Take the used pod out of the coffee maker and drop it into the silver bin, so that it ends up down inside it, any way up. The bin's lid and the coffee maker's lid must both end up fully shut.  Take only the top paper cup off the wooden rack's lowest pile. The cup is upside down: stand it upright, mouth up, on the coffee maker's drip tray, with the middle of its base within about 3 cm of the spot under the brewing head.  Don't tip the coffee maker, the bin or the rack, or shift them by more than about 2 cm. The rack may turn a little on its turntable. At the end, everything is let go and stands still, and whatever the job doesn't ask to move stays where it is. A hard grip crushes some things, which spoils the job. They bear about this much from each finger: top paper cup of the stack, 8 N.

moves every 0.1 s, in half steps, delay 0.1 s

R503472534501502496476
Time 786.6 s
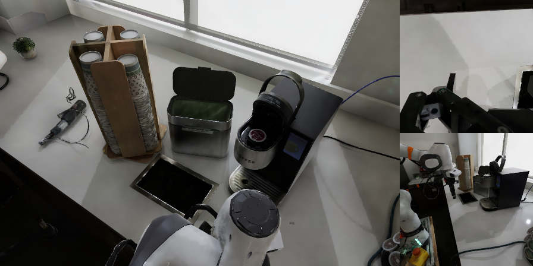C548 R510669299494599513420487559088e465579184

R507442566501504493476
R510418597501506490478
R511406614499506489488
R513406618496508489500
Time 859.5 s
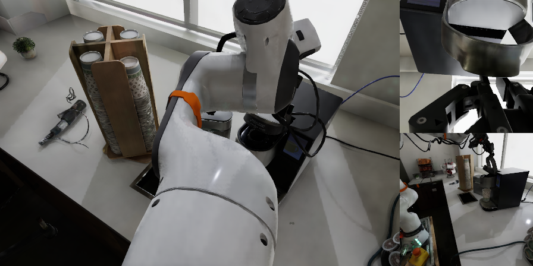C548 R545605382534579551417500556017e485571237

R454548433501494498500
R463544445501494498500
R468540455503492500500
R470536467504492498500
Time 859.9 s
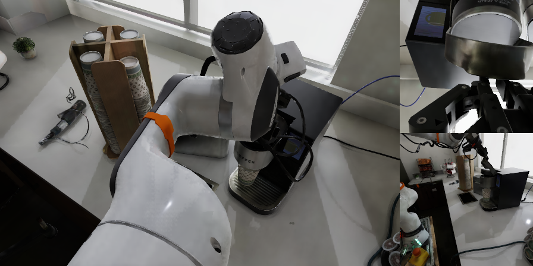C548 R539611373535580549418501557017e475570229

R474532475504492498500
R476526482503492500500
R480518493504490501500
R483512499504490501500
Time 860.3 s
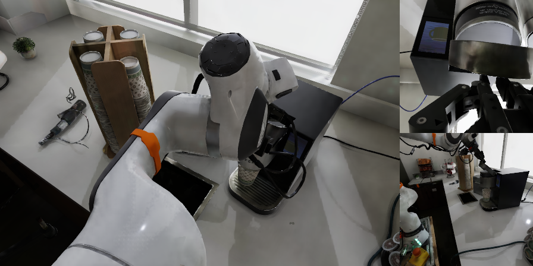C548 R536616368536580549418502557017e470570226

R485512503504490501500
R485514503504490501500
R480518502503490503500
R479522498502490501500
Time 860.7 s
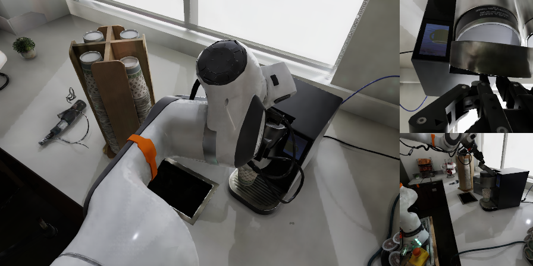C548 R536616367536578550418501558017e469570224

R477524496500490503500
R477524496499490502500
R477524496497490503500
R476524498497490503500
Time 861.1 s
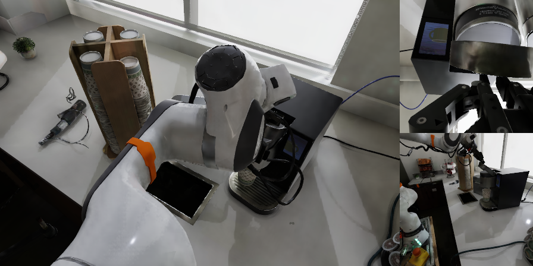C548 R536616367537577552418500558017e468570224

R476524498497490503500
R476524498497490503500
R476524498495490503500
R476524498495490503500
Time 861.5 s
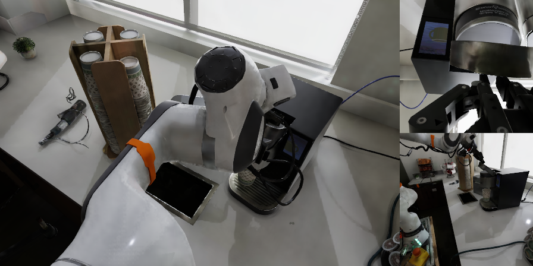C548 R536616367537577552418500558017e468570223

R476526498495490503500
R483494501495490503540
R492464504495490503540
R487438494495490503540
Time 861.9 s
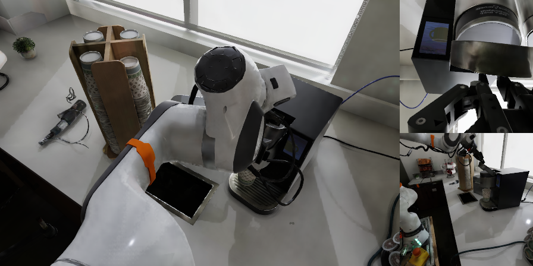C548 R537615366537577551418501558029e467570223

R478414489497488503540
R458424472499488504540
R441444458499488504539
R435466456499488504530
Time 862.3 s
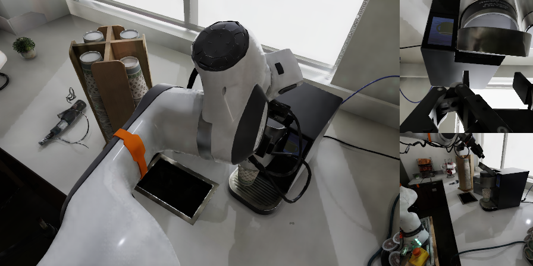C548 R535605362537578551418501558063e465571220

R432478448500488503520
R433488443499490502511
R437492444499490502500
R451496462499490502500
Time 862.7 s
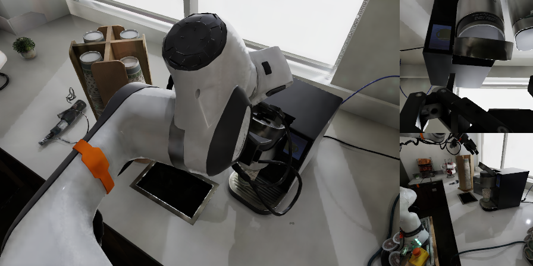C548 R525600353536578551418501557088e458573211

R458498470499490502500
R462500476499490502500
R466500482500488503500
R466500484500488503500
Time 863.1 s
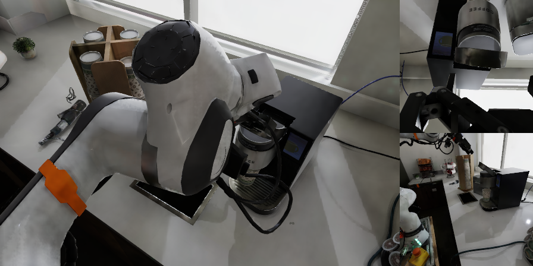C548 R521599347537578550418501558088e453575205

R471498488499488504500
R471498491497488503500
R473498495499488502500
R473498498499488502500
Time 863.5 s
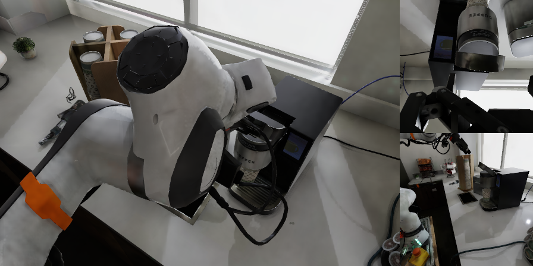C548 R519599344537578550419501558088e451576202

R473500498500488503500
R476500501499488504500
R479500506499488504500
R483502511499488504500
